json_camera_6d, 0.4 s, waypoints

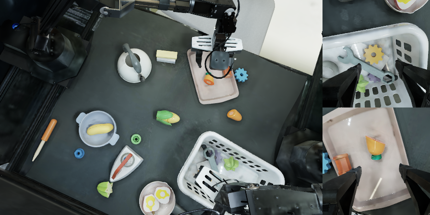R 168 -145 734, 0 51 86, -100 -7 4, 57. L 138 221 610, -19 24 95, -79 -61 -1, 55. Camera 756, 1 -18 -98
{"right": {"position": [0.168, -0.145, 0.734], "rotation": [-0.084, 0.856, -0.510, -0.996, -0.073, 0.041], "gripper": 0.057}, "left": {"position": [0.138, 0.221, 0.610], "rotation": [-0.579, 0.757, -0.303, -0.793, -0.609, -0.008], "gripper": 0.055}}

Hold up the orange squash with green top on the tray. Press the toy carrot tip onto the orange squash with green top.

{"right": {"position": [0.168, -0.145, 0.734], "rotation": [-0.082, 0.856, -0.511, -0.997, -0.073, 0.039], "gripper": 0.056}, "left": {"position": [0.187, 0.135, 0.559], "rotation": [-0.743, 0.402, -0.535, -0.477, -0.879, 0.000], "gripper": 0.047}}
